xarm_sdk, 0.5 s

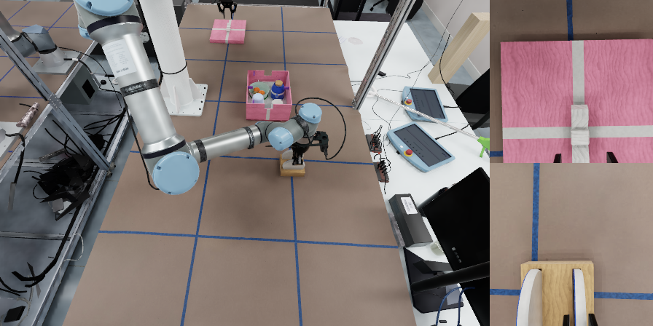R 595 -480 97, 0 5 -100, 2 -100 -5, 23. L 196 754 115, -1 -1 -100, -100 1 1, 49. Camera 401 -1120 1004, -2 56 -83, 100 4 0
right.set_servo_cartesian([595.2, -480.2, 97.0, -177.3, 0.1, 0.9])
right.set_gripper_position(219)
left.set_servo_cartesian([196.0, 754.0, 115.3, 179.7, -0.4, -90.4])
left.set_gripper_position(475)

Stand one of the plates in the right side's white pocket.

right.set_servo_cartesian([594.7, -478.9, 128.6, -177.3, 0.1, 0.9])
right.set_gripper_position(2)
left.set_servo_cartesian([195.9, 754.1, 115.4, 179.6, -0.3, -90.4])
left.set_gripper_position(474)
